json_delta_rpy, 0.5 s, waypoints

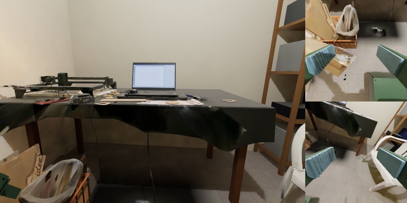R 344 -469 -32, 93 2 -36, 12 -96 25, 86. L 439 416 -130, 59 2 -81, 0 -100 -2, 86. Base. Head 0 12. Camera 122 -2 190, 98 2 -21, 2 -100 1

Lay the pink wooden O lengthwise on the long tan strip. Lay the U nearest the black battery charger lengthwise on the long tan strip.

{"right": {"position": {"x": 16.6, "y": 35.1, "z": -12.1}, "rotation": {"roll": -0.8, "pitch": 12.7, "yaw": 2.1}}, "left": {"position": {"x": -4.3, "y": -28.5, "z": 0.2}, "rotation": {"roll": 5.0, "pitch": 4.6, "yaw": -16.6}}, "base": {"forward": 0.0, "left": 0.0, "turn_left": -0.3}}
